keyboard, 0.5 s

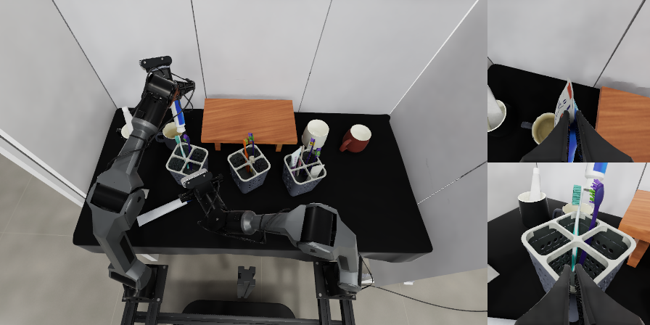R -147 741 382, -48 32 81, 86 0 51, 3. L -208 581 588, -13 69 71, 97 -7 24, 4. Camera 883, 2 87 50, 100 -2 0

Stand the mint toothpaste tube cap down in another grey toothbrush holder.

R> x1 L> d39 r19 s33 e14 j1 x4
